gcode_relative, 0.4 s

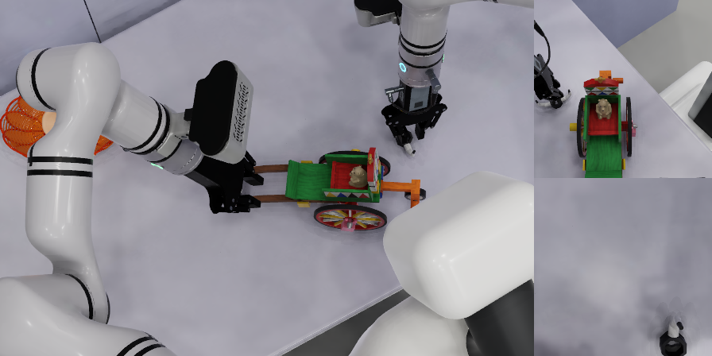R 302 -207 49, -24 7 -97, -29 -96 0, 19. L 297 68 234, -31 -41 -86, -78 63 -2, 23. Camera 14 224 1205, 28 -17 -94, -53 -85 0

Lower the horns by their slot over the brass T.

T1 G91 G1 X-5.0 Y1.7 Z-15.2 A0.0 B0.0 C0.0 S19.1
T2 G91 G1 X0.0 Y0.0 Z0.0 A0.0 B0.0 C0.0 S23.3
